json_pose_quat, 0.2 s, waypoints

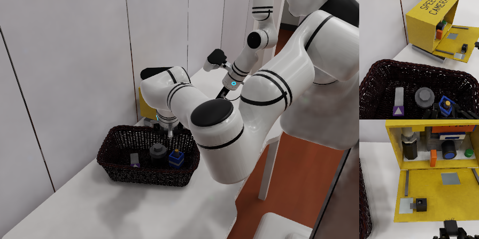R 339 -88 88, 43 3 -90, 8 -100 0, 20. L 344 184 168, 33 -48 -81, -82 -57 1, 25. Camera -50 783 731, 42 -70 -58, -86 -51 0
{"right": {"position": [0.339, -0.088, 0.088], "rotation": [0.007, -0.975, -0.038, -0.219], "gripper": 0.020}, "left": {"position": [0.344, 0.184, 0.168], "rotation": [0.145, 0.844, -0.441, 0.270], "gripper": 0.025}}

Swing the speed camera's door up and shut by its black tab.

{"right": {"position": [0.360, -0.087, 0.133], "rotation": [0.013, -0.940, -0.039, -0.339], "gripper": 0.000}, "left": {"position": [0.343, 0.184, 0.168], "rotation": [0.144, 0.844, -0.440, 0.271], "gripper": 0.026}}
